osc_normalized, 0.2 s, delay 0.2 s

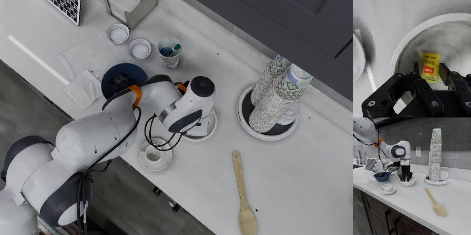R 644 -104 18, -7 0 -100, 99 -14 -7, 40. Camera 344 -266 1192, 24 19 -95, 61 -79 0

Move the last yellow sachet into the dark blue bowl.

[-0.001, -0.001, 0.002, -0.005, 0.000, 0.004, 0.09]
